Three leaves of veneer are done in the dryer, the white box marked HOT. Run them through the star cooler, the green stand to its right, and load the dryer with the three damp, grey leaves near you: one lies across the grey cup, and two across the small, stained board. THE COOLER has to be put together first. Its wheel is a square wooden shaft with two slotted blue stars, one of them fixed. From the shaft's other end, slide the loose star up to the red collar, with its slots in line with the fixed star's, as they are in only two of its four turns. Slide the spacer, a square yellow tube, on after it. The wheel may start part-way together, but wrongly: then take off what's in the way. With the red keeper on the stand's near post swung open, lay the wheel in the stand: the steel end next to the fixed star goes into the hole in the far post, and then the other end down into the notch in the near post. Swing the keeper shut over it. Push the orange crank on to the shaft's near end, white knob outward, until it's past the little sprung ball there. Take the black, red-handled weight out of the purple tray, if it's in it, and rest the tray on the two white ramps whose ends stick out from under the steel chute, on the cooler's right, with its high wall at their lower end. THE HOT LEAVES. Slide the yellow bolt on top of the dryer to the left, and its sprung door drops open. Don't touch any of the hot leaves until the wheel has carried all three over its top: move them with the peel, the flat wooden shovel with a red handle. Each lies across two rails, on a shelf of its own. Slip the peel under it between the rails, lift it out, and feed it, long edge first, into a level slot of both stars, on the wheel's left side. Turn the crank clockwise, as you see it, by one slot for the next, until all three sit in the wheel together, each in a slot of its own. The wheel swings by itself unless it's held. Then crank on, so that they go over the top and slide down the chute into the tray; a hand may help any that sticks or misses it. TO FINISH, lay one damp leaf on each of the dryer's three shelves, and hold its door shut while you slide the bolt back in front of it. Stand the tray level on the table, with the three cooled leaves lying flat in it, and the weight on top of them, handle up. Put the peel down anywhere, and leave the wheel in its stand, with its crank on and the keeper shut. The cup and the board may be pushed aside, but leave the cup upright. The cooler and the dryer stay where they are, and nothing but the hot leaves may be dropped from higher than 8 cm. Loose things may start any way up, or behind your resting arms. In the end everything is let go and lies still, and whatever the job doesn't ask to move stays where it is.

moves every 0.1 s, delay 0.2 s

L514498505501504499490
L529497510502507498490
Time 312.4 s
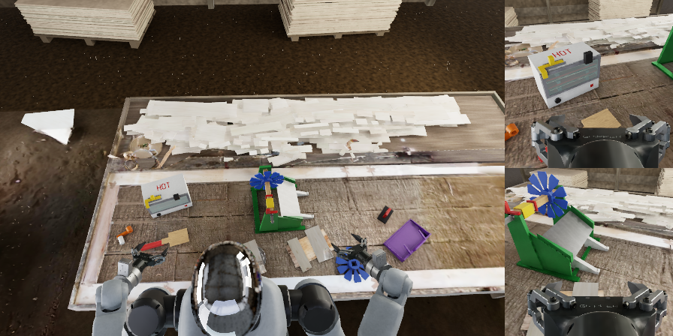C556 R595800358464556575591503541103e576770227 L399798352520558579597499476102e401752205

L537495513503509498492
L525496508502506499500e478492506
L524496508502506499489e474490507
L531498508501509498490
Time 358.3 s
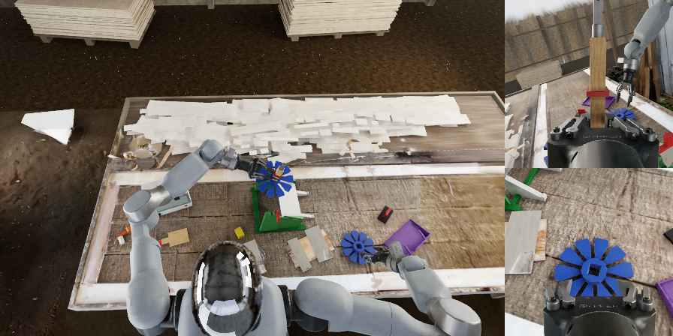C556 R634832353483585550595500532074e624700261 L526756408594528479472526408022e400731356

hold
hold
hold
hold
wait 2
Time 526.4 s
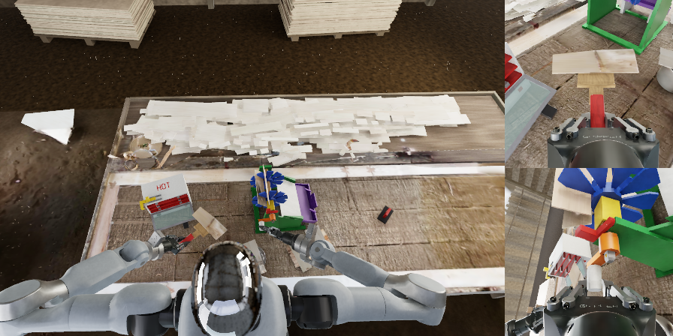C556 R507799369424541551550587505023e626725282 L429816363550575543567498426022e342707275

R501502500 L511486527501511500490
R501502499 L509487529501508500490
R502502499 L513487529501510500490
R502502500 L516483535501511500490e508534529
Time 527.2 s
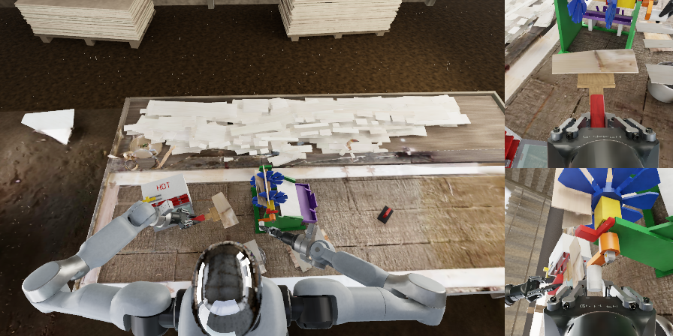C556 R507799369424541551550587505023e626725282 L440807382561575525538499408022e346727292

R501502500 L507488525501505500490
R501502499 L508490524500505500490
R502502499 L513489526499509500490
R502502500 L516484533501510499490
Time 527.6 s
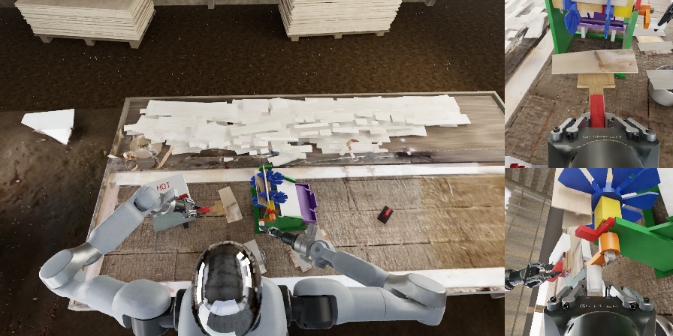C556 R507799369424541551550587505023e626725282 L445803390564574519528500404022e349733302

R501502500 L507490524501506500490
R501503499 L506493519500504500490
R502502499 L508492516500505500490
R502502500 L508491517500505500490
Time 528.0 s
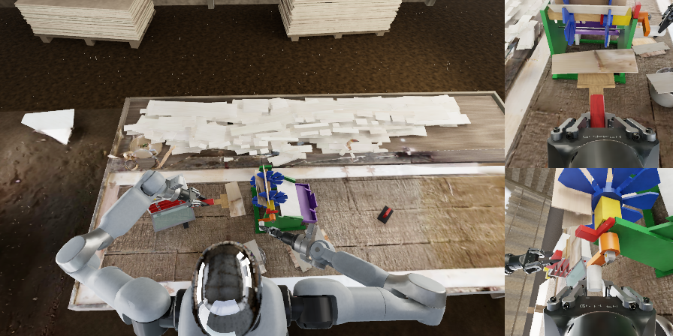C556 R507799369424541551550587505023e626725282 L450799399566575511516500401022e356736315

R501503500 L505493515500504500490
R501503499 L504494512
R502502499 L503495509500502500490
R502502500 L503495507
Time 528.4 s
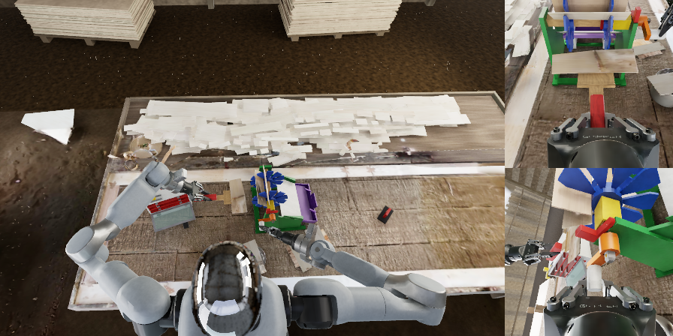C556 R506799369424541551550587505023e626725282 L453797405566575505509499400022e361736324

R502502500 L504495507501502499490
R502503499 L503496507
R502503499 L503496507500502500490e504491509
R502503500 L503495506e504490510
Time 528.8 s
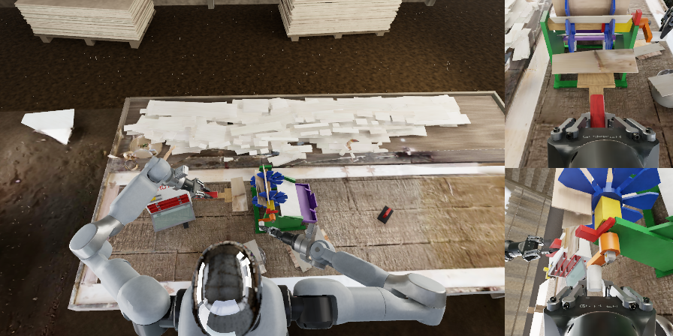C556 R506799369424541551550587505023e626725282 L454796407566575504506500400022e363736326

R502502500 L502495505
R502503499 L501498502
R502503499 L502498501
R502503500 L502498501
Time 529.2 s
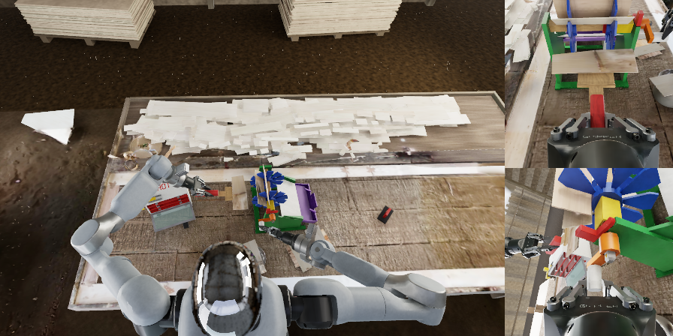C556 R506799369424541551550587505023e626725282 L454795409566575503505500400022e364734329

R502503500 L501498500
R502503499 L501497500
R502503499 L501497501
R502502500 L501498501
R502503500 L501498501
R502503499 L501497501
R502503499 L501497501
R502503499 L501498501
R502503500 L501498501
R502503500 L504492500500501502490
R501502499 L506486500500501504490
R501502499 L509481501500501505490
R502502500 L508483500500501505490
R502502500 L509485500500500505490
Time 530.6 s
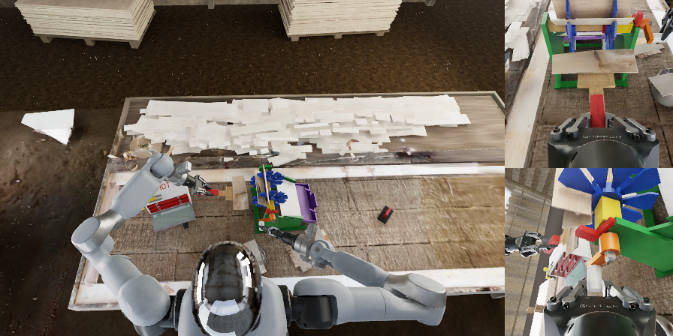C556 R506799369424541551550587505023e626725282 L455793409563578502504499400022e365732331

R501502499 L509486500500500505490e504481510
R501502499 L514491500e505484510
R502502500 L517496502
R502502500 L518501501
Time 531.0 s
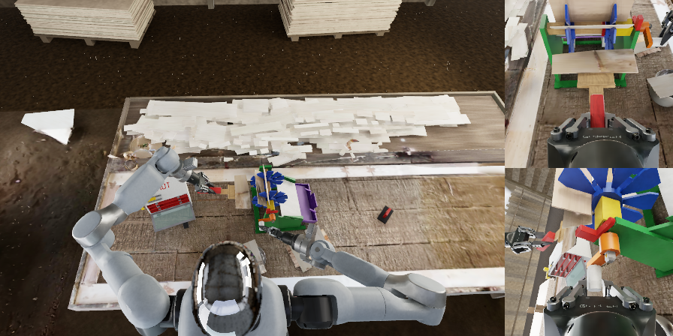C556 R506799369424541551550587505023e626725282 L458788409557582502504499400022e367727334

R501502499 L519500502
R501502499 L518501502
R502502500 L517501502e507494508
R502502500 L511501501e504491506
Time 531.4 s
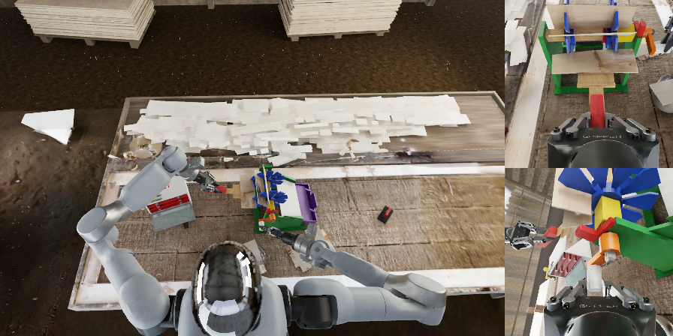C556 R506799369424541551550587505023e626725282 L465788409557582502504499400022e370726338

R501502499 L508499502
R501502499 L509498503
R502502500 L511499502
R502502500 L508499502
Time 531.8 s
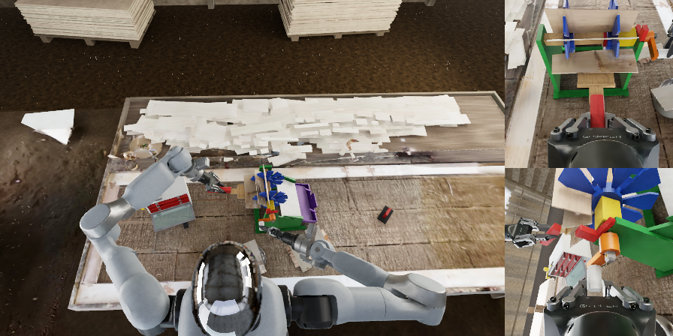C556 R506799369424541551550587505023e626725282 L470789410557582501504499400022e371725340

R501503499 L504501501
R501502499 L501503501e499493501
R502502500 L500505500e499492501
R502502500 L497505502
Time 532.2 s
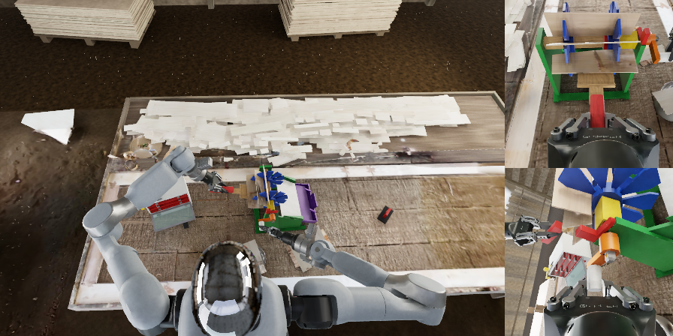C556 R506799369424541551550587505023e626725282 L472789410557582502504500400022e373725341

R501502499 L498501503
R501502499 L499500502
R502502500
R502502500
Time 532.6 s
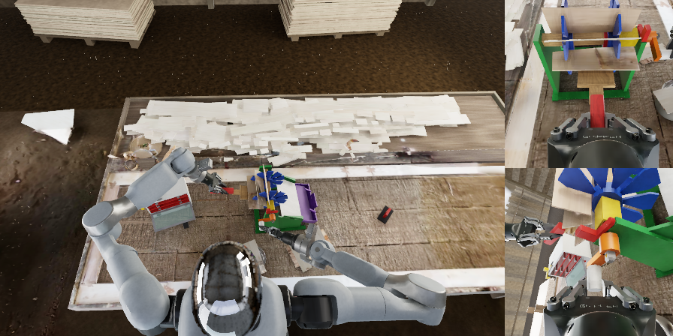C556 R506799369424541551550587505023e626725282 L472791410557582501504499400022e372723341

R501502499
R501502499
R502502500
R502502500
R501502499
R501502499
R502502500
R502502500
R501502499
R501502499 L485498499
R502502500 L470496497
R502502500 L473497498
R501502499 L477497497
R501502499 L472497495
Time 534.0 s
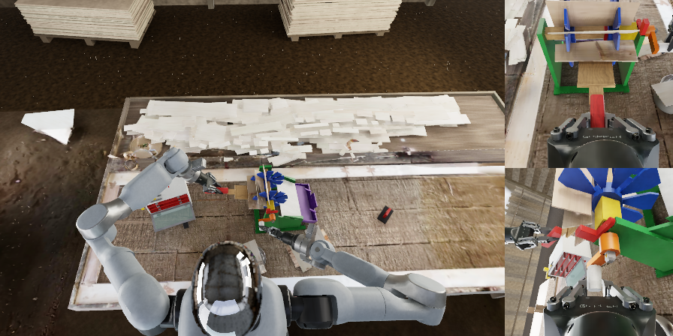C556 R506799369424541551550587505023e626725282 L464790410557582502505499400022e369722338

R502502500 L474497499
R502502500 L475497498
R501502499 L471496496
R501502499 L473497498
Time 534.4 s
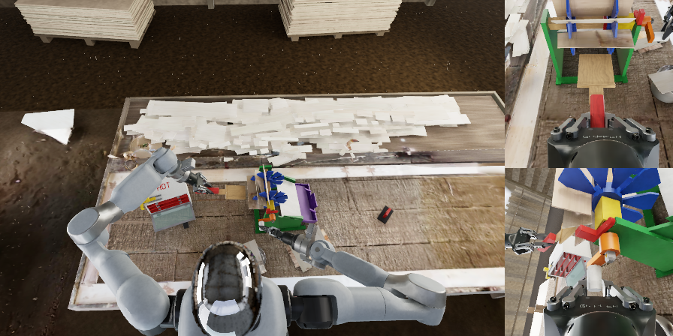C556 R506799369424541551550587505023e626725282 L455789409557582502504499400022e364721333

R502502500 L490498500
R502502500
R502493500
R502483500
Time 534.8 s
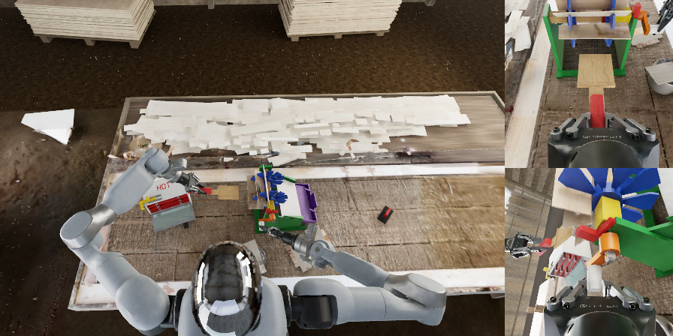C556 R506799369424541551550587505023e626724282 L447789408557582502504499400022e361720330

R506478500 Le500493501
R509479500 Le500492501
R514482501
R517484501
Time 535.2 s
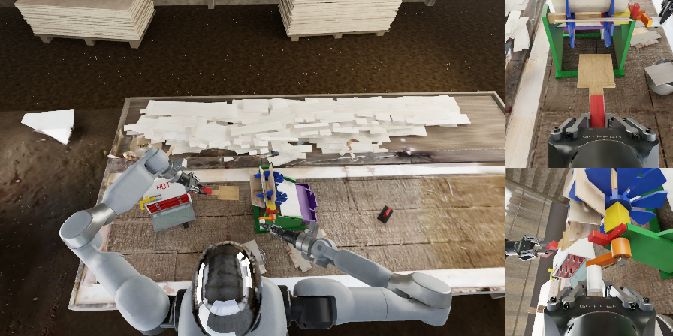C556 R508792369424541551549587504023e626718282 L447789408557582501504499400022e361719330

R521488502
R523492502
R524497502
R525500502
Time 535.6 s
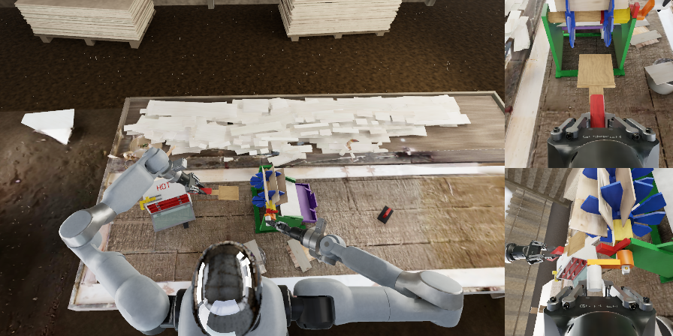C556 R514785370424540551549587505023e627707280 L447789408557582501504499400022e361718330

R522504502 Le500493501
R518506501 Le500492501
R513506500
R512507500
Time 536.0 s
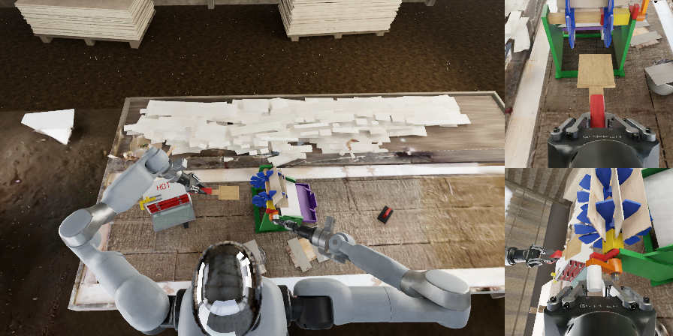C556 R522784371424541551550587505023e626700279 L447788408557582502504499400022e361717331

R511507500
R511508500
R510509500
R509510499
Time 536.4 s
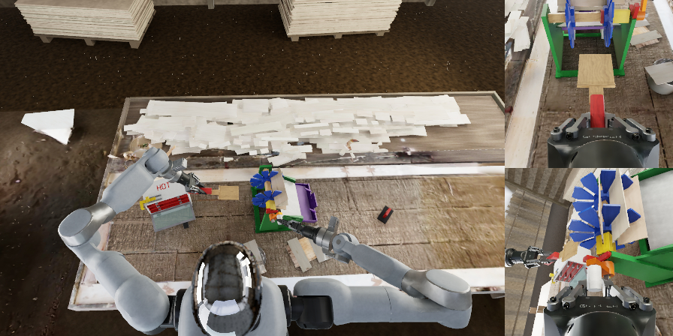C556 R526786371424541551550587505023e626699279 L447789408557582502504499400022e361716331

R508510499
R508510499
R507511499
R507512499 Le500493500
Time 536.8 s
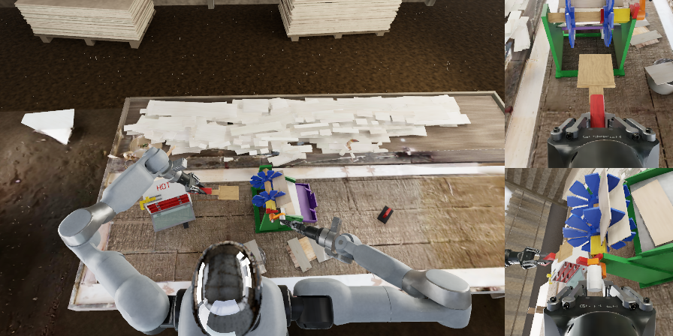C556 R529788372424541551550586505023e626699279 L447789408557582502504499400022e361716331

R506512498 Le500493500
R505513498
R504513498
R504514498
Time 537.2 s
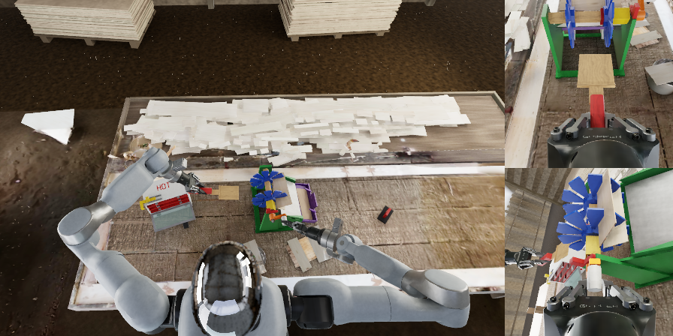C556 R531791372424541551550586506023e626701279 L447788408557582502504499400022e361714331

R503514498
R502514498
R501513498
R501513498
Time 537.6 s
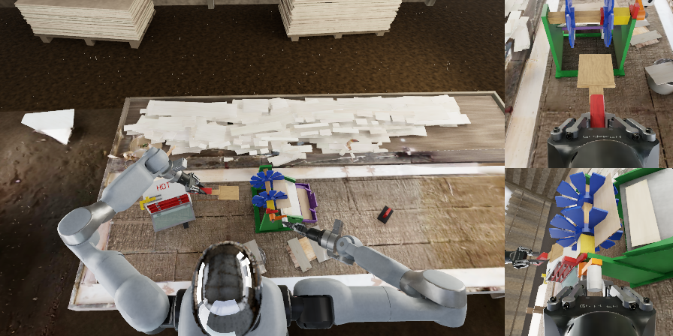C556 R532795372424541551550586506023e627704280 L447789408557582502504499400022e361714331

R500513498
R499513497
R498513497
R498513497
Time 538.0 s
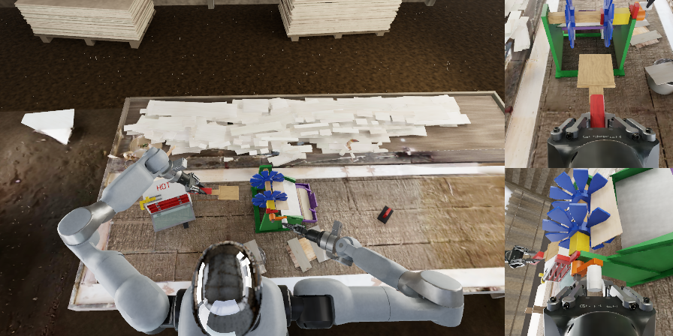C556 R532799372424541551550586506023e627707280 L447789408557582502504499400022e361714331

R497513497 Le500494500
R496513497 Le500494500
R492515497
R490517496
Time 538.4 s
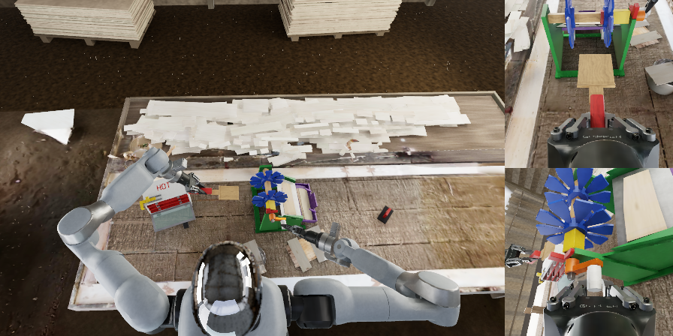C556 R532802372424541551550586506023e627710281 L447789408557582502504499400022e361713331

R486516496
R485514496
R487511496
R492507496
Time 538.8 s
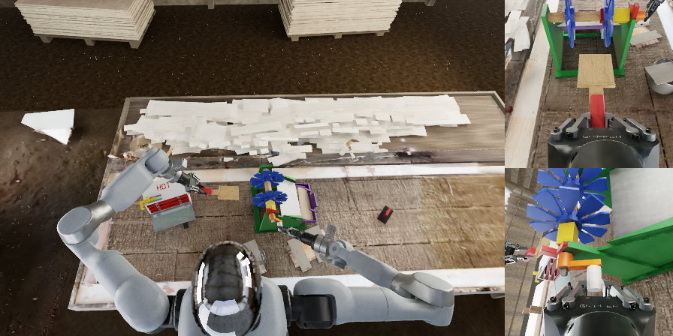C556 R527807372424541551550586505023e627717281 L447789408557582502504499400022e362713331

R493505496
R492505496
R491505496
R492504496
